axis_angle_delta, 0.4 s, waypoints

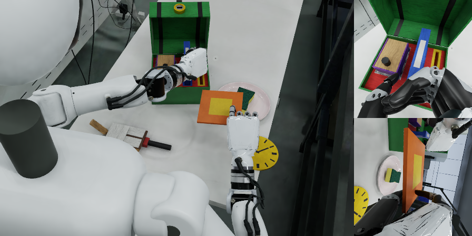R 418 -281 167, 95 14 -29, 27 14 95, 7, tips 10 112 189, 8 153 198, -6 116 148, -24 121 145, -43 126 152. L 610 -115 140, 63 33 -71, 46 -89 0, 46, tips 36 96 188, 39 171 198, 43 120 148, 60 122 142, 74 130 132. Camera -249 -266 938, 62 13 -77, 21 -98 0

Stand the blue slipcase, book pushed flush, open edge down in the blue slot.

right position: 0.0 0.0 0.0; rotation: 0.17 -0.54 -0.83 0.1; gripper: 0.0; thumb: 0.0 0.0 0.0
left position: 0.8 0.0 -0.6; rotation: -0.84 -0.09 -0.54 0.3; gripper: 5.2; thumb: 0.0 0.1 0.0; index: 0.0 -0.1 0.0
